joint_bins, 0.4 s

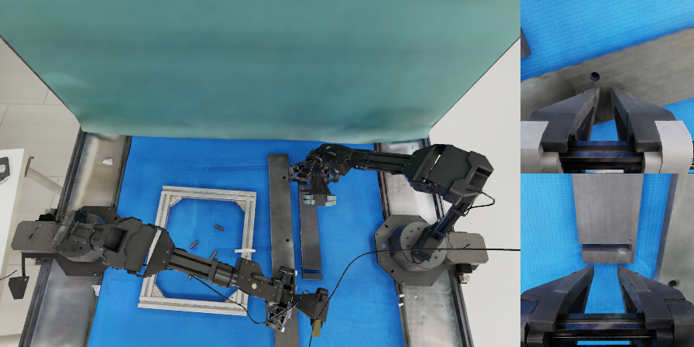R joints -36 15 30 4 44 -132, 204 -178 27, -2 5 -100, -4 100 5, 23. L joints -15 47 -29 -1 59 0, -149 -102 29, -6 -20 -98, -97 25 1, 10. Camera -166 -27 971, 39 0 -92, 3 -100 1

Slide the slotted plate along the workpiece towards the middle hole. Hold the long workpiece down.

133 125 133 129 126 133 96 128 128 128 128 128 128 40
